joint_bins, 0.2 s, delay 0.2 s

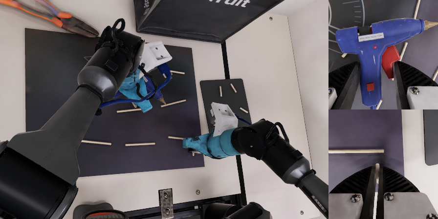R joints 16 79 -36 0 53 25, 181 -234 28, -2 -1 -100, -13 -99 1, 3. L joints -37 120 -94 -21 59 36, 335 -44 58, -1 -38 -93, -89 -42 18, 45. Camera 153 195 720, 17 -44 -88, -9 -90 43

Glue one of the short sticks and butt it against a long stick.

128 129 129 128 125 128 0 128 128 128 128 128 128 0
